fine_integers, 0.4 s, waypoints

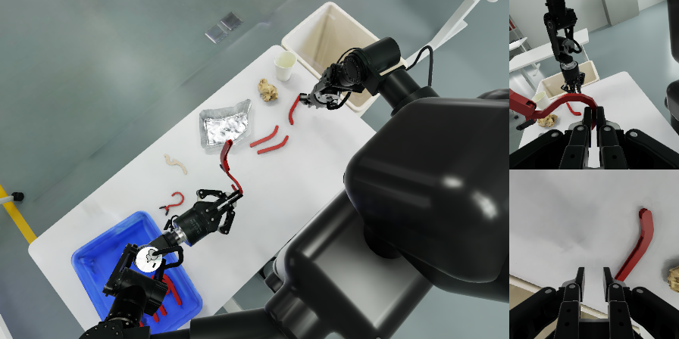R 361 -352 59, 20 -14 -97, 76 65 6, 25. L 252 102 331, -6 -96 -28, -93 16 -33, 8. Camera 112 169 1121, 19 -18 -96, -67 -74 0
36108,-35194,5930,12303,26298,-594,2497,25215,10210,33116,11257,-17354,12367,773

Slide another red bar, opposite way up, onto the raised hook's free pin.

36127,-35521,5129,11411,26616,-1187,2608,25497,10198,33142,11493,-16455,12607,0
